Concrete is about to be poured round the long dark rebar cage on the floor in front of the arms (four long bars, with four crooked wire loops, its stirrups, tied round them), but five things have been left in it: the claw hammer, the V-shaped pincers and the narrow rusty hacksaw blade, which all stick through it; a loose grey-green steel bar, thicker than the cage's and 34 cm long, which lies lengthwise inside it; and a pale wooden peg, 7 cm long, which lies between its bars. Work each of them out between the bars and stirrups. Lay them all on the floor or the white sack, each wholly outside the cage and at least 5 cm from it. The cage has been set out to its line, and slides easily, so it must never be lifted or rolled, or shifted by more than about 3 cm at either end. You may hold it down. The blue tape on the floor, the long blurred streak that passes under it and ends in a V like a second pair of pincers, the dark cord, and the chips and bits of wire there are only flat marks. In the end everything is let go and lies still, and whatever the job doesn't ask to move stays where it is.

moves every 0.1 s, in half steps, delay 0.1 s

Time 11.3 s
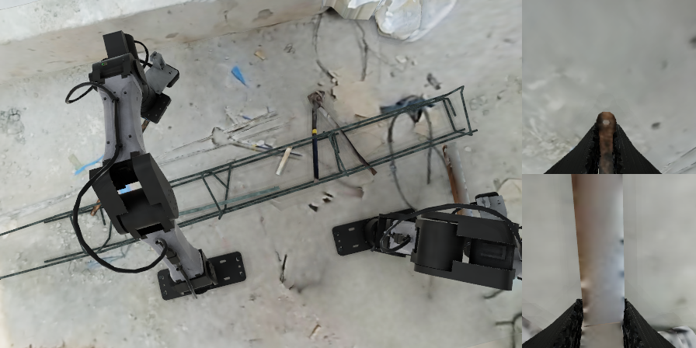C585 R620745246496595530599499517029 L437745310501600499588499452011

R504478502509526504490 L555492550500516500490
R512478504509536504490 L555494546502524499490
R519478507510544501490 L555494538500530500490
R524478508509552499490 L556494540500538500490
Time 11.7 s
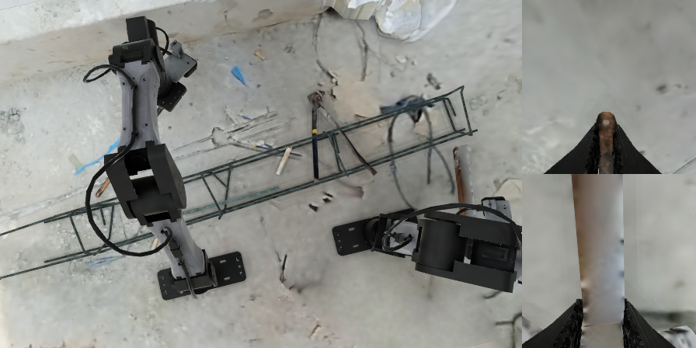C585 R621745244498596529600501504029 L446745318501600498581499442011

R527478509511556498490 L560494542502544499490
R525478510510558496490 L559496536502546499490
R524480511511556495490 L551498532500546500490
R520478513511544495490 L538498523500534500490
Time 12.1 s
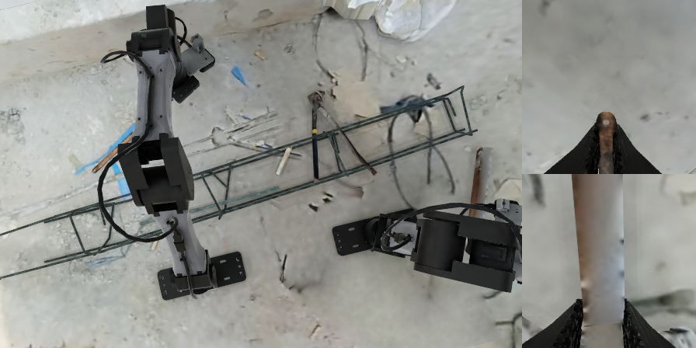C585 R625746243504596528598502482029 L453745323500600499570499429011

R522486512510534494490 L532504520500528500490
R522492512509526492490 L529510515500520500490
R520492513509520492490 L524508516503516501490
R516498511507514493490 L520510513503512501490
